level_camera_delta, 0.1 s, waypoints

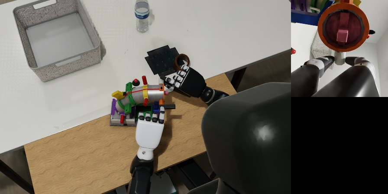R 54 932 579, -96 8 26, -11 -99 -11, 17, tips -21 56 216, -15 90 209, -21 60 145, -42 70 137, -64 81 133. L 58 935 465, 50 -1 87, -4 -100 1, 11, tips 25 102 182, 18 136 181, 26 99 132, 45 106 120, 66 117 112. Camera 1107, 0 88 48, 100 0 0

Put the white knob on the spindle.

R502501498498504500483i500500500 L500500500500499501489t500500500i500500500
